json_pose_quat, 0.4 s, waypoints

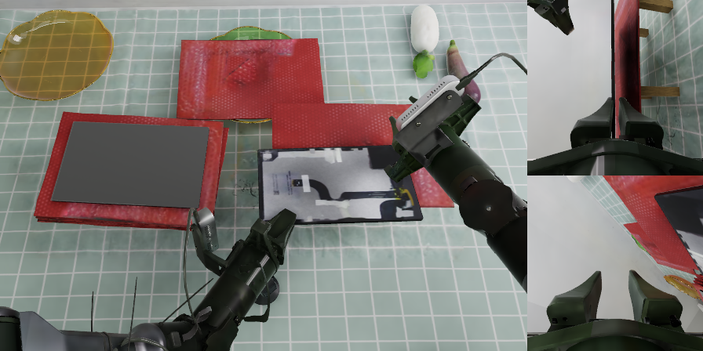R 381 -192 233, 88 23 -42, -46 66 -59, 32. L 249 -17 151, 83 -52 -20, -23 1 -97, 6. Camera -8 1 813, 45 2 -89, 1 -100 -2
{"right": {"position": [0.381, -0.192, 0.233], "rotation": [0.526, -0.392, 0.745, -0.120], "gripper": 0.032}, "left": {"position": [0.249, -0.017, 0.151], "rotation": [0.273, -0.415, 0.656, -0.568], "gripper": 0.006}}

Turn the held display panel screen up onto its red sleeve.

{"right": {"position": [0.324, -0.137, 0.254], "rotation": [0.587, -0.467, 0.550, -0.367], "gripper": 0.031}, "left": {"position": [0.274, 0.079, 0.204], "rotation": [0.364, -0.403, 0.653, -0.528], "gripper": 0.000}}
